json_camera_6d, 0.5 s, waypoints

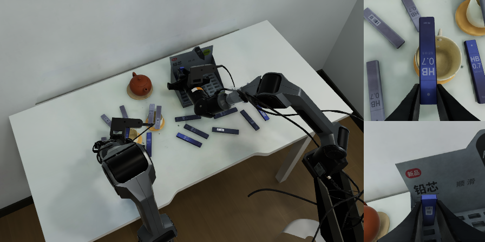R 0 -187 1335, -37 -64 67, 92 -18 33, 17. L -200 81 1215, 3 -2 100, 100 6 -3, 17. Camera 1123, 0 -54 -84
{"right": {"position": [0.000, -0.187, 1.335], "rotation": [0.091, -0.742, -0.664, 0.924, -0.185, 0.334], "gripper": 0.017}, "left": {"position": [-0.200, 0.081, 1.215], "rotation": [0.056, -0.998, -0.025, 0.998, 0.057, -0.025], "gripper": 0.017}}

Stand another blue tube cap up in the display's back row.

{"right": {"position": [-0.001, -0.189, 1.339], "rotation": [0.025, -0.775, -0.632, 0.929, -0.215, 0.300], "gripper": 0.002}, "left": {"position": [-0.200, 0.081, 1.215], "rotation": [0.056, -0.998, -0.025, 0.998, 0.057, -0.025], "gripper": 0.010}}
